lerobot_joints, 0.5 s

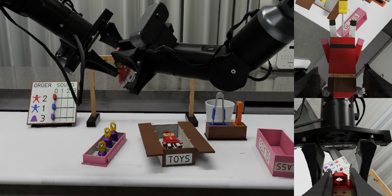R joints 38 79 -31 -31 -49 -17, 254 6 276, 50 86 4, 64 -40 66, 19. L joints -22 87 -66 -59 56 -39, 276 12 258, 13 -81 -58, 63 -38 67, 50. Camera -271 -71 323, 97 5 -25, 5 -100 0
{"right_j1.pos": 37.8, "right_j2.pos": 78.8, "right_j3.pos": -31.3, "right_j4.pos": -31.1, "right_j5.pos": -49.3, "right_j6.pos": -17.5, "right_grip.pos": 19, "left_j1.pos": -21.6, "left_j2.pos": 86.5, "left_j3.pos": -65.9, "left_j4.pos": -59.0, "left_j5.pos": 56.3, "left_j6.pos": -38.7, "left_grip.pos": 50}

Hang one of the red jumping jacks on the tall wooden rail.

{"right_j1.pos": 37.8, "right_j2.pos": 78.5, "right_j3.pos": -31.4, "right_j4.pos": -31.3, "right_j5.pos": -48.5, "right_j6.pos": -16.9, "right_grip.pos": 6, "left_j1.pos": -17.3, "left_j2.pos": 78.3, "left_j3.pos": -65.0, "left_j4.pos": -50.3, "left_j5.pos": 57.3, "left_j6.pos": -36.9, "left_grip.pos": 50}
